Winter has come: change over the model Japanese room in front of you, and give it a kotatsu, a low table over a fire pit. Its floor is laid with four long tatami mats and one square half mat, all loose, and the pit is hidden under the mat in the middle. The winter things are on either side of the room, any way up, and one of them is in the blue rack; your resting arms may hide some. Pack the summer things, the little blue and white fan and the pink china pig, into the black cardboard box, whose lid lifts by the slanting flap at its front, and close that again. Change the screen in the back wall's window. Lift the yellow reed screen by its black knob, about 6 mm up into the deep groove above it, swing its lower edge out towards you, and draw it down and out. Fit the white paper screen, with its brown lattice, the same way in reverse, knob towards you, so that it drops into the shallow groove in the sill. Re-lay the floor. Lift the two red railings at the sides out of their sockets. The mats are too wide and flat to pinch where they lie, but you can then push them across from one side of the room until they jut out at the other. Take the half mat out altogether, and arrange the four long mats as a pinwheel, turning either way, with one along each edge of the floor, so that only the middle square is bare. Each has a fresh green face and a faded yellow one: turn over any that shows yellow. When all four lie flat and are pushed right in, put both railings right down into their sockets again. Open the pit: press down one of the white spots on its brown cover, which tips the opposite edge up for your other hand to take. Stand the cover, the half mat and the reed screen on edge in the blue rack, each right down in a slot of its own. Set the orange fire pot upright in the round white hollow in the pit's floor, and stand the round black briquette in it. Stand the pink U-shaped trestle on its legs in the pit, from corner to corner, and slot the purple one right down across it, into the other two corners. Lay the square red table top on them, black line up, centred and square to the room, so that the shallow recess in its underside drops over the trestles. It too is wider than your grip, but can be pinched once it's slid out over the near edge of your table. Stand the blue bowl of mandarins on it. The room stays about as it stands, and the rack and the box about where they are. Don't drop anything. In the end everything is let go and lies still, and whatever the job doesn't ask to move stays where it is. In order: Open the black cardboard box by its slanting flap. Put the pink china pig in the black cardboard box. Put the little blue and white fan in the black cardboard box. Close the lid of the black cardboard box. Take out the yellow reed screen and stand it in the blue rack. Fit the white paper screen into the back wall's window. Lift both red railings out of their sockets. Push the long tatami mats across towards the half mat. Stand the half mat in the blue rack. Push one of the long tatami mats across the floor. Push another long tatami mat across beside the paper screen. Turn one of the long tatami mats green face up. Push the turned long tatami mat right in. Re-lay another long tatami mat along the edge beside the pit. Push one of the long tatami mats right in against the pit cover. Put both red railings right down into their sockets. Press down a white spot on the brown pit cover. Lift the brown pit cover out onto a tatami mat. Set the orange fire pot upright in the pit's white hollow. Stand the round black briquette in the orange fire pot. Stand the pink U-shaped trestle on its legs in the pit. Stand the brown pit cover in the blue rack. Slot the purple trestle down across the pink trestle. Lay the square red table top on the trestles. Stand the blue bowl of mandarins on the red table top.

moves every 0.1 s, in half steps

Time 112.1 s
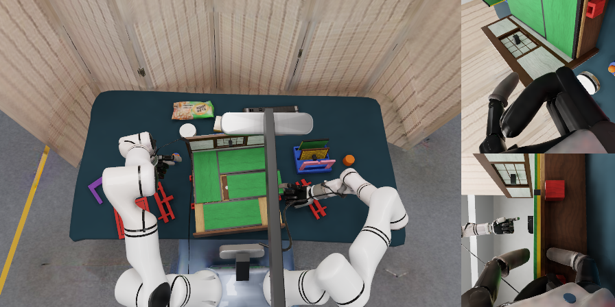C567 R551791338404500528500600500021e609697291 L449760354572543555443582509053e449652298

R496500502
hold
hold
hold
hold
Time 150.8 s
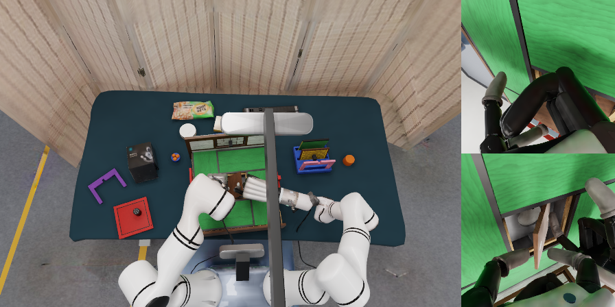C567 R514780334455576547412453491022e596716293 L497789327552573455501552585086e491665291

R496512510
R487522517500500502500
R483528523
R483522517
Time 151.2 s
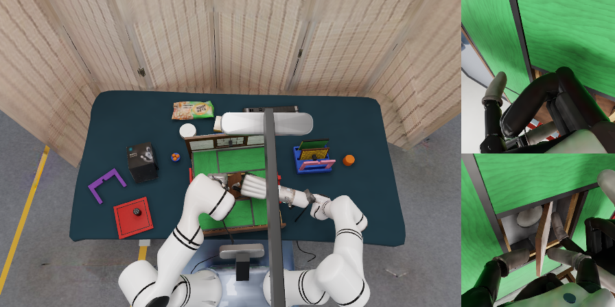C567 R512784338454576546412453491022e591721292 L497789327553573455501552585086e491665291

R488514509
R494506506
hold
hold
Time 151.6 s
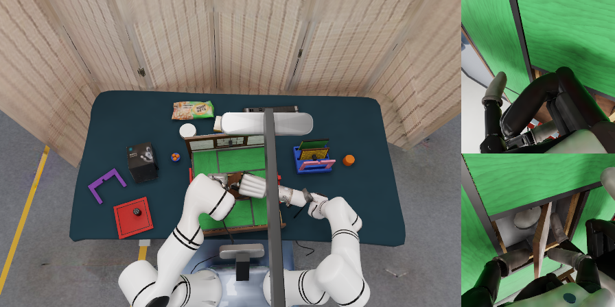C567 R511785339454576547413452490022e588723292 L497789327553573455501552585086e491665291

hold
hold
R500502500500502502474
R500502500500502502474
hold
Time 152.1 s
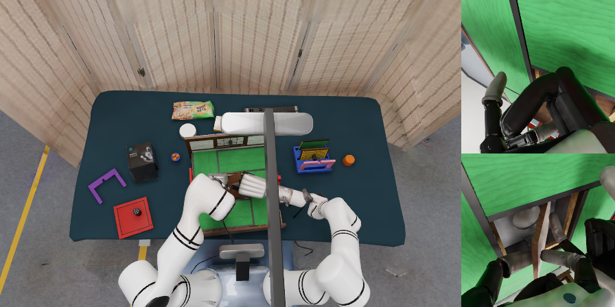C567 R510785339453575547413452491006e588724291 L497789327553573455501552585086e491665291

hold
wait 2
L500488500
L500478500
L498454502
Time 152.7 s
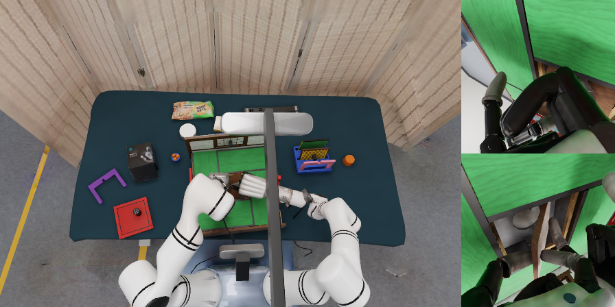C567 R510785339453575547413451491006e588724291 L498785327553572455502552585086e490662290

L492438500
R498492500 L474432503504498498500
R492482500 L454436504506496496500
R490464500 L418460508514494491500
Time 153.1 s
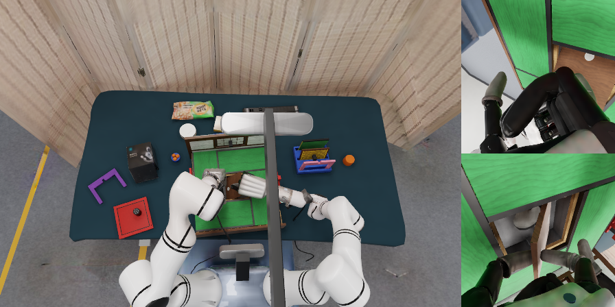C567 R510785338456577547412454492006e590721292 L493773327555572458503548588086e482652289

R488446499 L393480513521492485500
R488428501502498508500 L376490509521490483500
R490422508502498508500 L378488509523490481500
R498452506 L378488507523490481500
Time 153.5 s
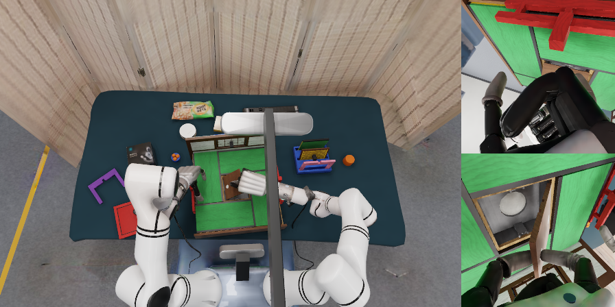C567 R509774338454576546413452491006e595712296 L472769330567569473506532595086e457653298

R496460506 L378490505521490483500
R496478502 L390494503519490485500
R496488502 L400496502517490487500
R494494500 L428498499510494492500
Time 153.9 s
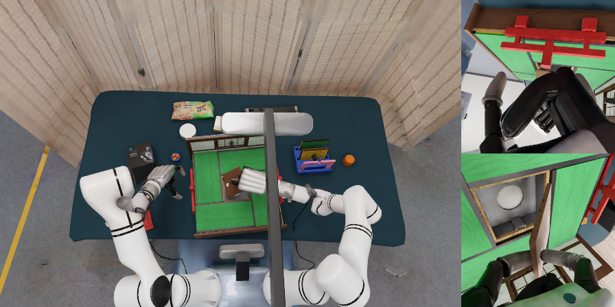C567 R509771339454576546413452491005e597709296 L453767332576564485504518598086e433661299

R494494500 L448500496504496498500
R494492500 L474502497
R496492500 L484504495e484500493
R496494502 L490504494e488498493
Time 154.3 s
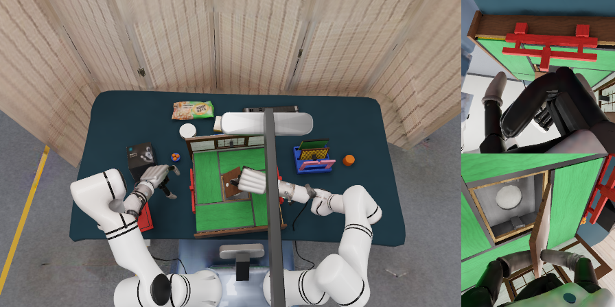C567 R509770339453575546413452491005e597708297 L449767332576563487504516599086e429662298

R498498502 L490502494
R498498500 L490504494
L492504494
L494504494
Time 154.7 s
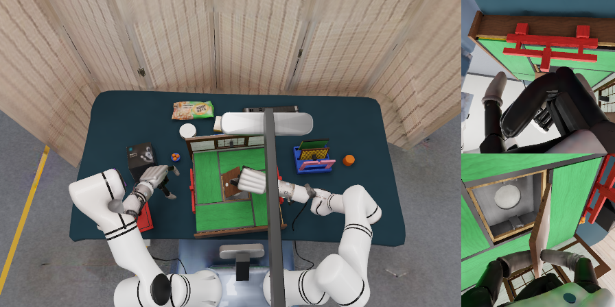C567 R509770339453575546413451491005e597708297 L449767332576563487503516599086e428662298

L494502496
L496502498
hold
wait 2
R508492494500502506500
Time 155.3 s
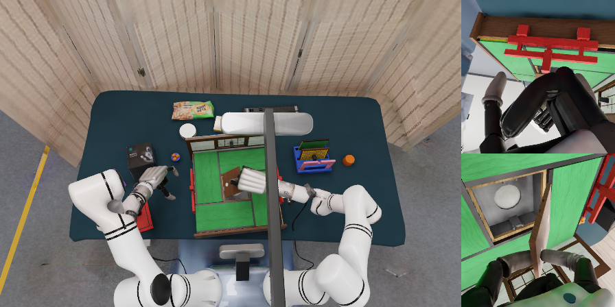C567 R509770338453575546413451491005e597709296 L448767331576564487503517599086e428662298

R515486489497504514500
R525484481485506527500
R531484479474506537500
R533490481466506537500
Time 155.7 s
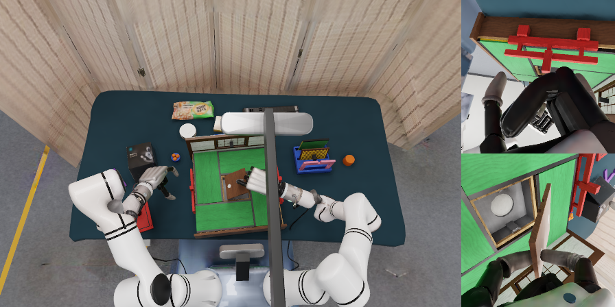C567 R514766335439570538425433502005e598715291 L448768331576564487503517599086e428662298

R531496481458506536500
R529498483456508534500
R525500483457508530500
R523502481455508528500
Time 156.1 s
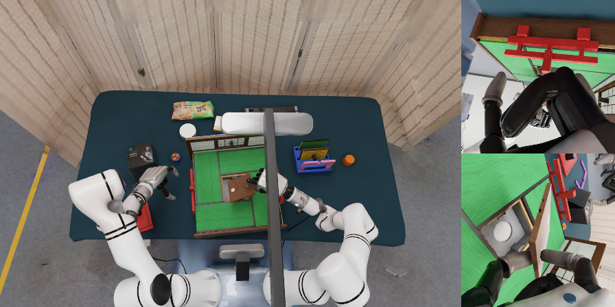C567 R519765332424562519444423530005e599722285 L448768331576564487503517599086e428662298

R523504481455508528500
R521504477453510528500
R521502477451510528500
R523504475451510526500
